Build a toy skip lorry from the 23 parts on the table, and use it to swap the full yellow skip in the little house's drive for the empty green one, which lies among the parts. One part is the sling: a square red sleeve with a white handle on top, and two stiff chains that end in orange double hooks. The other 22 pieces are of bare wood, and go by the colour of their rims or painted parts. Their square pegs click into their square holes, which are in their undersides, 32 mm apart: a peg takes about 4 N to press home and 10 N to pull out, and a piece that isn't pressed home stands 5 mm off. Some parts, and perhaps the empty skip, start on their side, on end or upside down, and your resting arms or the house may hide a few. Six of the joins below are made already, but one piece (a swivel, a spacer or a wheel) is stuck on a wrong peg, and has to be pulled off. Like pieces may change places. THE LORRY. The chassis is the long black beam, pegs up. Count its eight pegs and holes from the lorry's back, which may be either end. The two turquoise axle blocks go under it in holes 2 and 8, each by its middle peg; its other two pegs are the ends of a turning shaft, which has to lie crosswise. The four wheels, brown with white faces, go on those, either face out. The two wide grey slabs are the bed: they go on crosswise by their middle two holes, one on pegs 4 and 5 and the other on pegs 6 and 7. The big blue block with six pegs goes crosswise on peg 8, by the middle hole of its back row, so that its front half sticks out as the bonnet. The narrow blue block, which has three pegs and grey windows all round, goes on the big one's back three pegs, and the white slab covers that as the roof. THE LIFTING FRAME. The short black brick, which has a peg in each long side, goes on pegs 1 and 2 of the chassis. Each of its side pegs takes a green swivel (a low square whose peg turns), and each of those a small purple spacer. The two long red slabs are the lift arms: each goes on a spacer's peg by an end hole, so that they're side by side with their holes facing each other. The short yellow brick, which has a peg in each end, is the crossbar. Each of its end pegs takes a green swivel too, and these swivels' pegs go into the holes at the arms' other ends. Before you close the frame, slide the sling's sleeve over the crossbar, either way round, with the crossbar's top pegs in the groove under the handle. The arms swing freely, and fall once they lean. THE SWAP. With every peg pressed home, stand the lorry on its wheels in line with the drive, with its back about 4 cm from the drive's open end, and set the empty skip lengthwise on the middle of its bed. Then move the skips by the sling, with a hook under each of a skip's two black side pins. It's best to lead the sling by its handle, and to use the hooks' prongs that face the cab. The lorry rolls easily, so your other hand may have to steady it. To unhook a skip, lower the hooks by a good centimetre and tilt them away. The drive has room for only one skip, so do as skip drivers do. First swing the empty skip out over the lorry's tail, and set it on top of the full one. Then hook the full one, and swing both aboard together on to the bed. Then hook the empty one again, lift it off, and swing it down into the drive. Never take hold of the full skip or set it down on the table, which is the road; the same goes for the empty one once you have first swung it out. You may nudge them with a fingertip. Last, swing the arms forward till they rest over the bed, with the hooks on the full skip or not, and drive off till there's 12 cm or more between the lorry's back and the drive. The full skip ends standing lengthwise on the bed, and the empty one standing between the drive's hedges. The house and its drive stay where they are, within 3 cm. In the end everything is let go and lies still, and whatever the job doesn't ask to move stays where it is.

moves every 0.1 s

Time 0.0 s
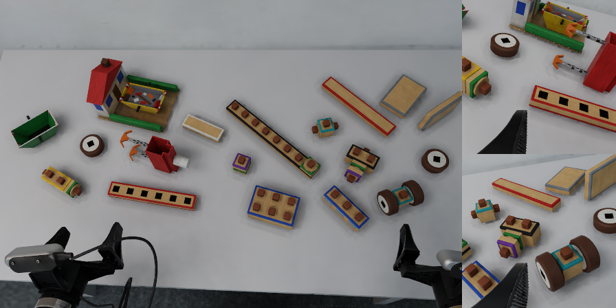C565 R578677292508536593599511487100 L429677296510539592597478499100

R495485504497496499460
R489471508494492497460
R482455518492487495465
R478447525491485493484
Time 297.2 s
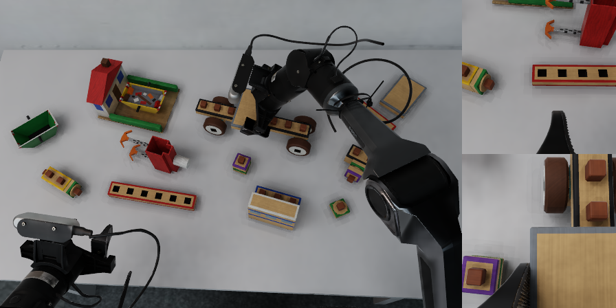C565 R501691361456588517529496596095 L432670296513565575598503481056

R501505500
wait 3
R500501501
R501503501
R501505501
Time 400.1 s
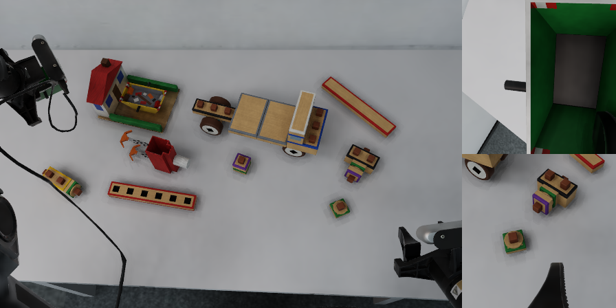C565 R569671292492564576599499511057 L396668361487592536542538418002

L546472508507509501499
L541478506506508501499
L528482504505505501499
L529486502504506500499
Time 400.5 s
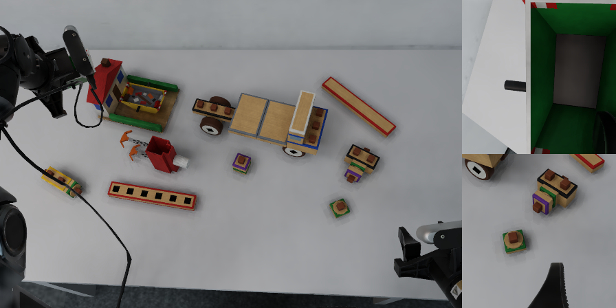C565 R569671292492564576599499511057 L411663363491591541533541415002

L534488502503507500499
L538488501503508500499
L531489500503506500499
L531490499503506499499
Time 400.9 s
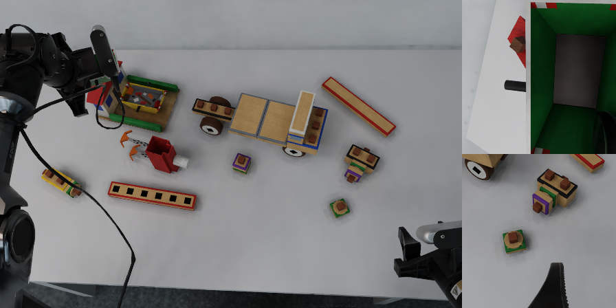C565 R569671292492564576599499511057 L423663364495591541526541413002

L534491498503506499499
L538492497503507499499
L531492497503506500499
L530492495503506500499
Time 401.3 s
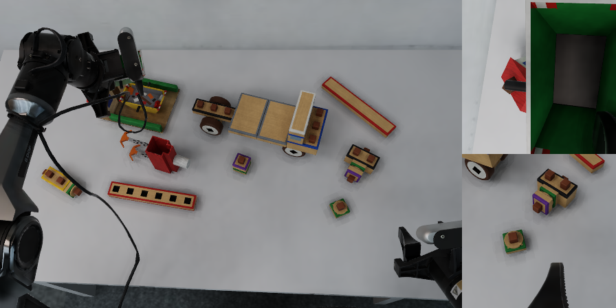C565 R569671292492564576599499511057 L435662363499591542519541411002

L533492494503507499499
L538492493503508499499
L530492494503506499499
L530492493503506499499
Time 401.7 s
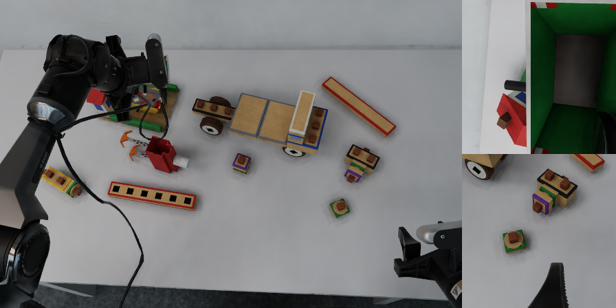C565 R569671292492564576599499511057 L447662360503591541511541409002

L533492491503507499499
L537492489503508499499
L530492491503506499499
L529492490502506498499
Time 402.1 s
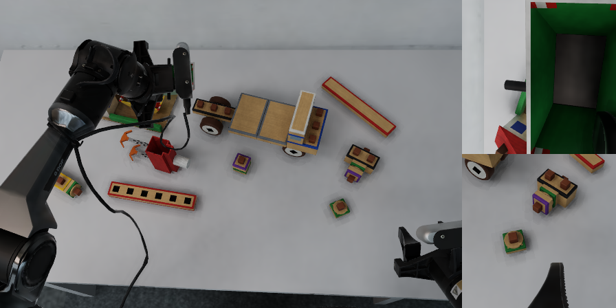C565 R569671292492564576599499511057 L459662356507591541503541409002

L531493487502507498499
L536493485502508498499
L528493487503506499499
L528492485503506499499
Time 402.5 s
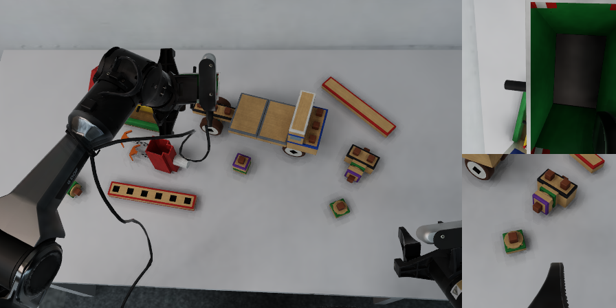C565 R569671292492564576599499511057 L470662351511591540495540409002

L530492483503507499499
L534492481503508498499
L526492485502507498499
L526494485502506498499
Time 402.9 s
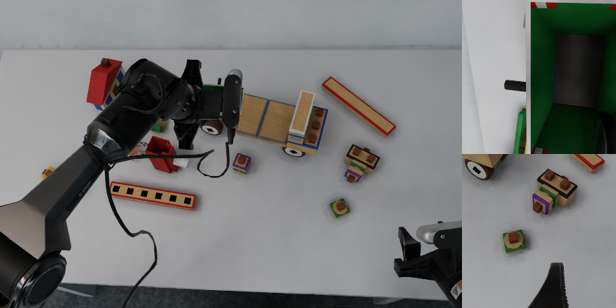C565 R569671292492564576599499511057 L480662345515591538487540409002

L529496482502507498499
L533497478501508498499
L525497483502507498499
L524501483501506499499
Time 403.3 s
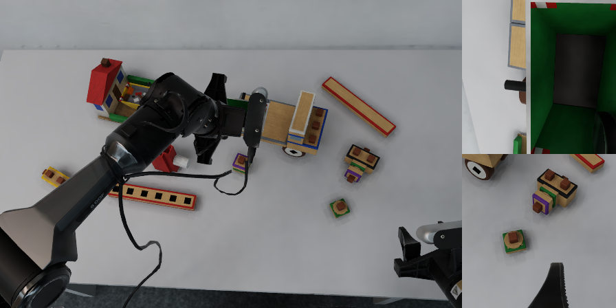C565 R569671292492564576599499511057 L490663338518592536479539411002

L526506481500507499499
L530508478500508499499
L523508484500506499499
L520516487499505501499
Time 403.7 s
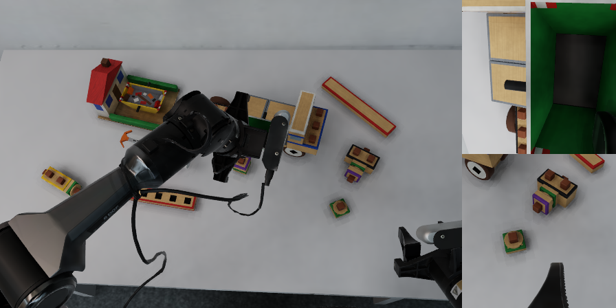C565 R569671292492564576599499511057 L498667330520593532471537412002

L519523487499505502499
L521529485498506503499
L516522489499504501499
L513524492498503501499
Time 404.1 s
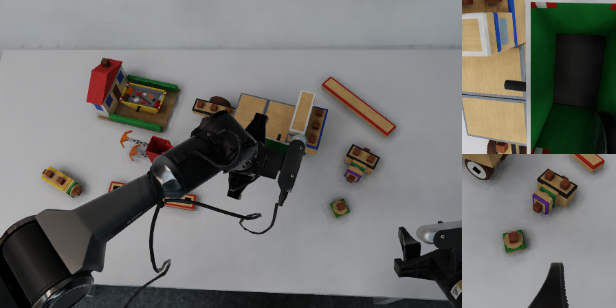C565 R569671292492564576599499511057 L504676325517595527464532412002

L511528492498503502499
L511535490497504504499
L509528492497503503499
L507526493498503502499
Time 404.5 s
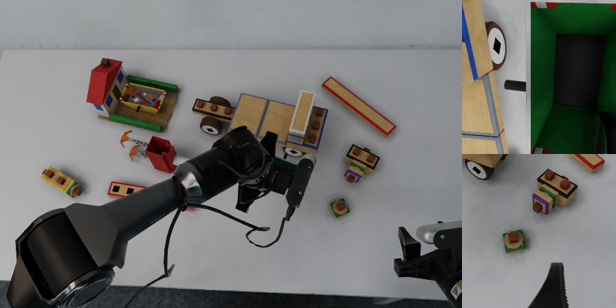C565 R569671292492564576599499511057 L506687321512597522459525412002

L506524493498502502499
L506524492498502502499
L505521493499502501499
L504517495499502501499
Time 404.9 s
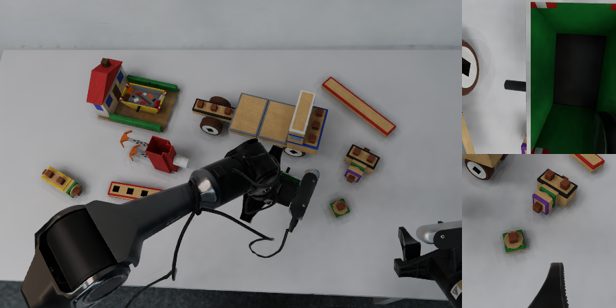C565 R569671292492564576599499511057 L507695318509598518455520413002

L503511497
L502508500
L502507501
L502507502
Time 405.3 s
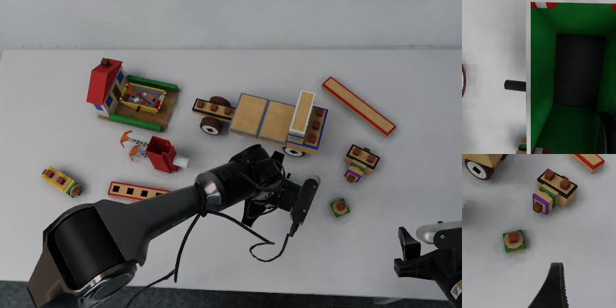C565 R569671292492564576599499511057 L508699317508598517454519413002

L501508502
L501508502
L501507502
L502504502
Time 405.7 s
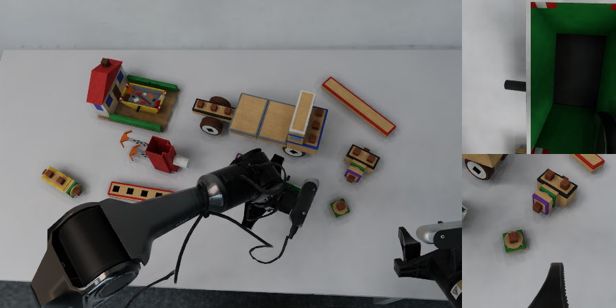C565 R569671292492564576599499511057 L508702317508598517454519413002

L502502502
L501500502
L501499502
L501498502
